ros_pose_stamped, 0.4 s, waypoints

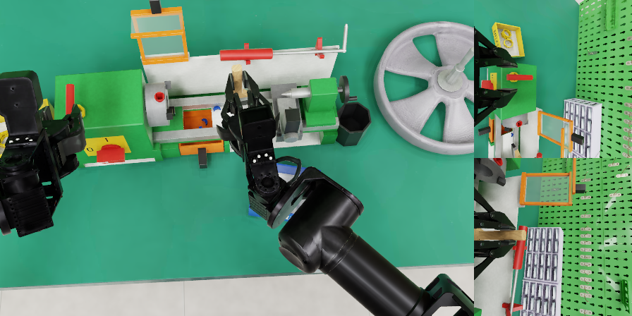R 604 22 206, 98 16 -13, 16 -99 1, 17. L 513 295 284, 78 4 -63, 6 -100 1, 36. Camera 139 38 1089, 35 -1 -94, -3 -100 0
right_pose: {position: {x: 0.6036, y: 0.0222, z: 0.2061}, orientation: {x: -0.748, y: -0.066, z: -0.659, w: 0.048}}
right_gripper: {position: 0.0167}
left_pose: {position: {x: 0.5131, y: 0.2946, z: 0.2845}, orientation: {x: -0.901, y: -0.028, z: -0.432, w: 0.009}}
left_gripper: {position: 0.0356}

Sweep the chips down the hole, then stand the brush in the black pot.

right_pose: {position: {x: 0.6015, y: 0.0202, z: 0.2021}, orientation: {x: -0.749, y: -0.037, z: -0.660, w: 0.034}}
right_gripper: {position: 0.0000}
left_pose: {position: {x: 0.5138, y: 0.2944, z: 0.2845}, orientation: {x: -0.901, y: -0.029, z: -0.432, w: 0.009}}
left_gripper: {position: 0.0362}
